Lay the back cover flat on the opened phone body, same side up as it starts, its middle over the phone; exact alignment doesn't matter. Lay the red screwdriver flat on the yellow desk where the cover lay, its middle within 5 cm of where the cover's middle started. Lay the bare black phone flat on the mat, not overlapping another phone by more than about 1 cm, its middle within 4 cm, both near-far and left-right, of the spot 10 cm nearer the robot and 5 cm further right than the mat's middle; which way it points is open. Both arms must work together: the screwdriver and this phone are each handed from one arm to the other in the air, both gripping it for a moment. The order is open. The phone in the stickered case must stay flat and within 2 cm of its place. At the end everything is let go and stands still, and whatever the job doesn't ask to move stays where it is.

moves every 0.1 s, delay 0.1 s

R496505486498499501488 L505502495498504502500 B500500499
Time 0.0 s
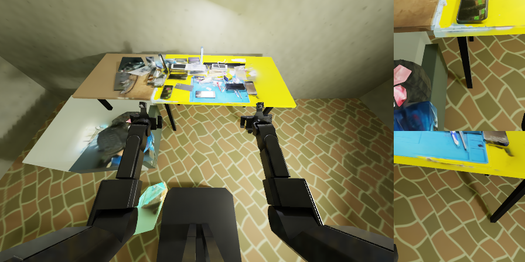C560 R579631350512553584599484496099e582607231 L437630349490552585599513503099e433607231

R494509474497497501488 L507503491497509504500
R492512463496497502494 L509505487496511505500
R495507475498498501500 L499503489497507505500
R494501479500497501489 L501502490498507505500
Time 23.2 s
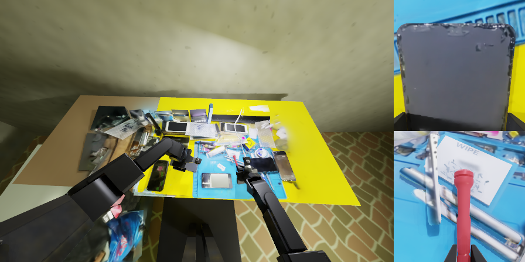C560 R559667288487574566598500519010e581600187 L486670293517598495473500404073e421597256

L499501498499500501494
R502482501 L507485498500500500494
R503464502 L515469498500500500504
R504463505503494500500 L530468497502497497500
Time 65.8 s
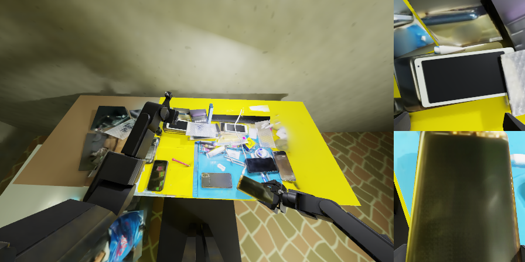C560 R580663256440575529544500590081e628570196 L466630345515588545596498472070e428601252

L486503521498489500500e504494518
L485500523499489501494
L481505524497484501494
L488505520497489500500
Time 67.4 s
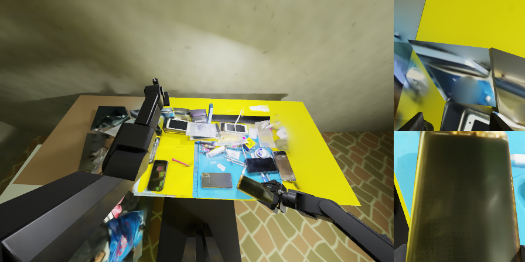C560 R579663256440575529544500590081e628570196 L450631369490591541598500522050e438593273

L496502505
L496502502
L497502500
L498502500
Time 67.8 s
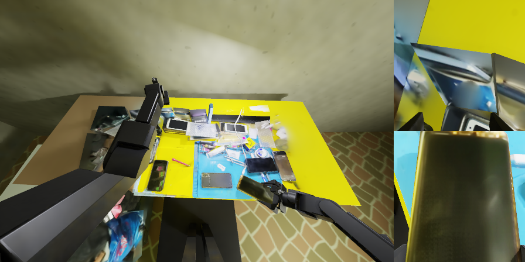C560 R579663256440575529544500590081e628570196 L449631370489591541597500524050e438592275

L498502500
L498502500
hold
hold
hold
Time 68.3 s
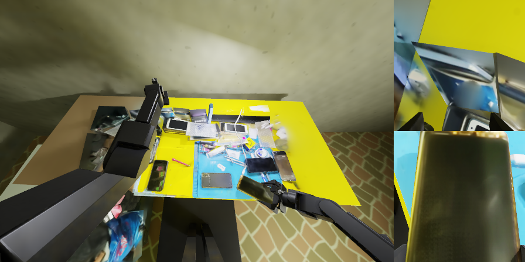C560 R579663256440575529544500590081e628570196 L448631370489591540597501525050e438592275

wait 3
R496502500
R493505500
R492505499500501500490
R496506499
R499507498
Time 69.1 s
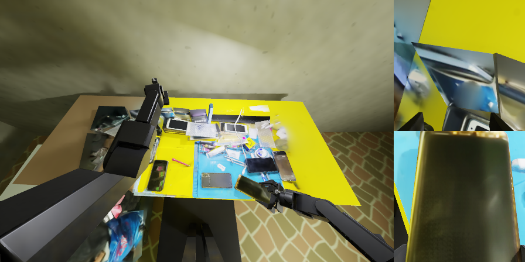C560 R577664257440575529544500590081e627572196 L448631370489591540597501525050e438592275

R501506499
R500506500
R500507500
R500507499
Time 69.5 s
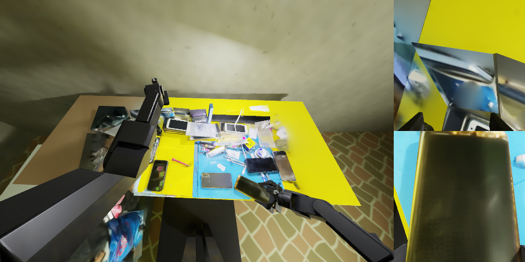C560 R577667256441575529544500590081e626573196 L448631370489591540597501525050e438592275

R501504499
R501501499
hold
hold
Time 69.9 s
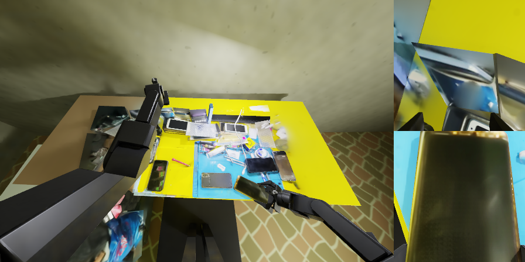C560 R577668256441575529544500590081e625574197 L448631370489591540597501525050e438592275

R500500500500500500515
R501500500500500500515
R500500500500500500514
hold
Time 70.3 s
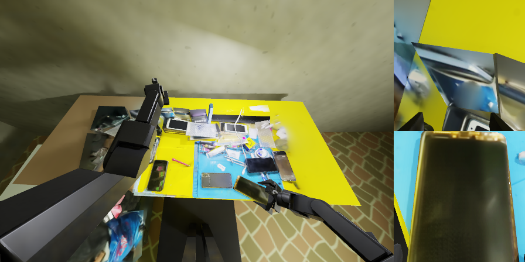C560 R577668256440575529544500590093e625574197 L448631370489591540597501525050e438592275

hold
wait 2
R501488499
R501476499
R502462498
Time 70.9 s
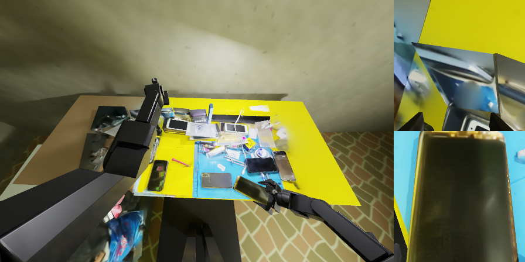C560 R577667256441575530546501589094e626572196 L448631370489591540597501525050e438592275

R507457497
R510452495
R510449494
R505467495
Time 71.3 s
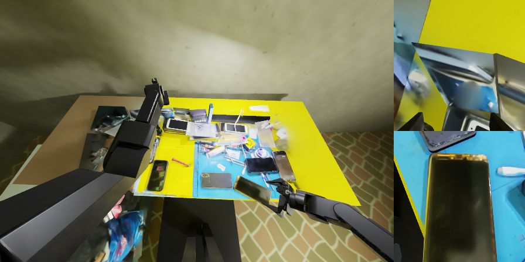C560 R581651255441575530547501588094e631562192 L448631370489591540597501525050e438592275

R500486499
R497496502
R496497501
R496497501
R496497501
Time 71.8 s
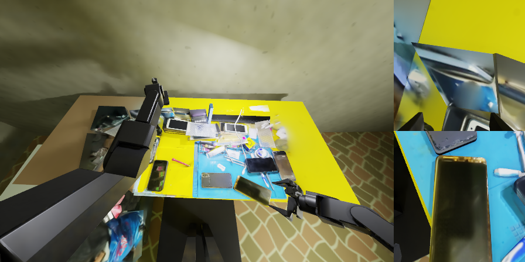C560 R582646254441576529545501589094e635555192 L448631370489591540597501525050e438592275

R498498501
hold
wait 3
L505507512501501500509
L510515524502503500509
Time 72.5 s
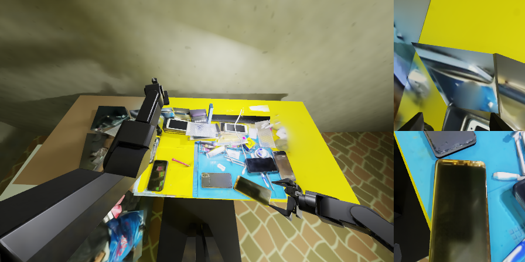C560 R582645254441575529545500589094e634555192 L448632371489590541597501525052e439592276

L511516520500503500506
L510520518499503500510
L510525521500504500510
L509522516498503500506
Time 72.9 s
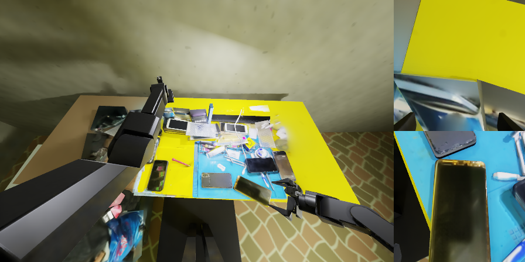C560 R582645254441575530545500589094e634555192 L452636381490588547598500520064e442586283

L510521516498503500510
L510525520500504500509
L508524514497503500506
R500483500 L507509508497502500506
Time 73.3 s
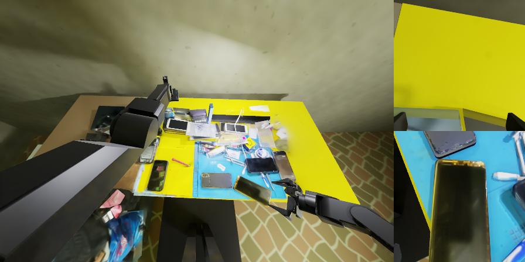C560 R582645254441575530545500589094e635555191 L457641392493585552599500514076e447574295

R500483500 L502509498495501500506
R498489497 L499512493494499500500
R502501499 L499515495496499500500
R502505499 L499515497497499500500
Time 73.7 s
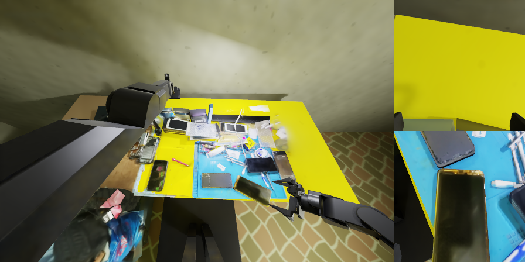C560 R581641254440574530545500589094e635553190 L458640395493586551599501513081e450562303

R502508499 L499517498e499519500
R503510499e505510500 L499519498e499522499
R501516498e504515501 L508519501498496492500e500525500
R502527499e502523502 L498515512506500500500e499520503
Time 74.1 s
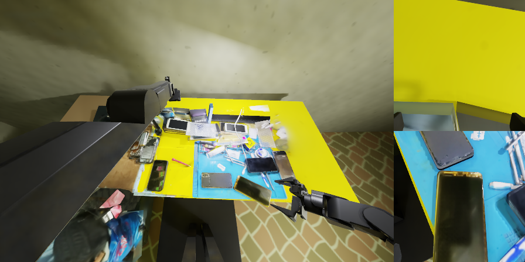C560 R581638255440574531546500589094e636551190 L459642392494588546599500514081e450563303

R502508498e507508501 L498513506499502502500e500509509
R502507498e507508500 L498507511e500515505
R501512498e505513502 L497508512503501502500e500519504
R501523501e501523502 L497514508e499523501
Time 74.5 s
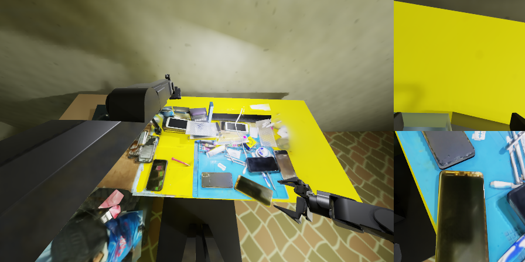C560 R584631256440574530545501589094e640544192 L462638395494588547599500512081e453559305

R501525500e501524502 L498518506e499524501
R501525500e501524501 L498518505e499524501
R501525500e501524501 L498518505e499524501
R502520500e502520501 L499515507e500522502
